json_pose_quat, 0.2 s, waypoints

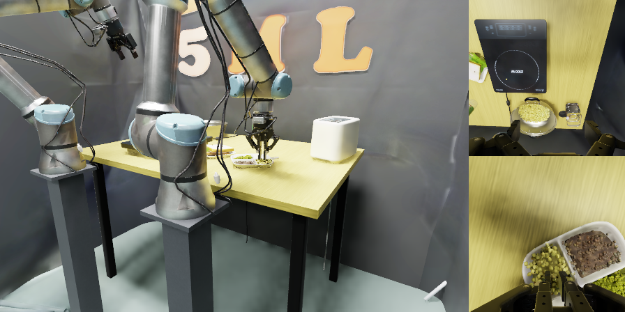R 452 -294 37, 0 0 -100, -25 97 0, 15. L 381 361 424, 49 -2 -87, -1 100 -3, 88. Camera -479 -763 311, 81 52 -25, 54 -84 0
{"right": {"position": [0.452, -0.294, 0.037], "rotation": [0.002, -0.125, 0.992, 0.000], "gripper": 0.015}, "left": {"position": [0.381, 0.361, 0.424], "rotation": [0.251, -0.007, 0.968, -0.012], "gripper": 0.088}}

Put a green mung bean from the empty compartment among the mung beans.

{"right": {"position": [0.466, -0.284, 0.046], "rotation": [0.005, -0.124, 0.992, 0.002], "gripper": 0.012}}
